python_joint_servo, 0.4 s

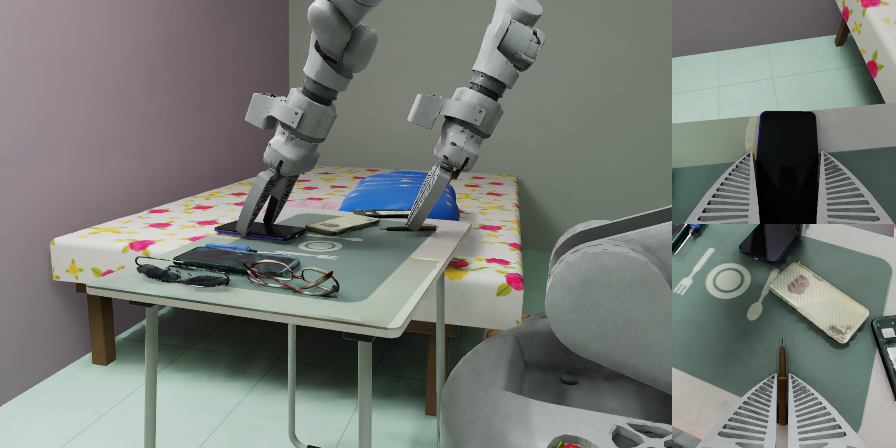R joints 43 -41 -137 -129 120 3 -53, 421 -65 23, 41 15 -90, 37 -93 1, 9. L joints -16 21 88 -67 -116 31 50, 670 41 22, 47 -5 -88, -9 -100 0, 71. Camera 187 941 235, 35 -92 -21, -93 -36 1
right.servo_j([0.752, -0.722, -2.391, -2.253, 2.100, 0.060, -0.926])
right.gripper.move(0.009)
left.servo_j([-0.284, 0.363, 1.533, -1.166, -2.021, 0.534, 0.870])
left.gripper.move(0.071)

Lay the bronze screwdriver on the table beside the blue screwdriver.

right.servo_j([0.808, -0.704, -2.417, -2.278, 2.128, 0.083, -0.919])
right.gripper.move(0.000)
left.servo_j([-0.303, 0.365, 1.572, -1.170, -2.046, 0.514, 0.862])
left.gripper.move(0.079)
